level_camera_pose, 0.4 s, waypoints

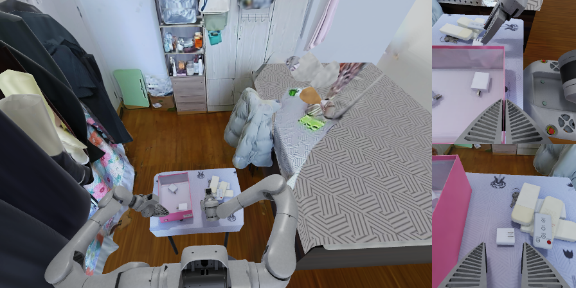R -34 1213 626, -9 82 57, 99 0 16, 63. L -272 1169 521, 57 82 9, 17 -1 -99, 2. Camera 1281, 1 73 68, 100 -1 0
R491803406491582557599500516063 L432792380557582509517499401002

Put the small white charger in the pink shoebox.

R491814414491582557599500515057 L432792380557582509517499401000
